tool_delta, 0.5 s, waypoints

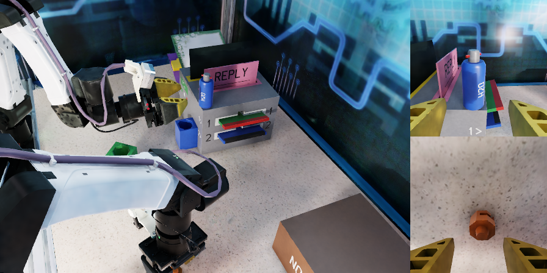R -36 614 311, -2 100 -4, 74 4 67, 44. L -43 463 646, 95 -10 30, 30 -2 -95, 57. Camera 658, 2 67 74, 100 -3 0

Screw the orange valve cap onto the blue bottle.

R502503490494501495501 L489497500502497504501
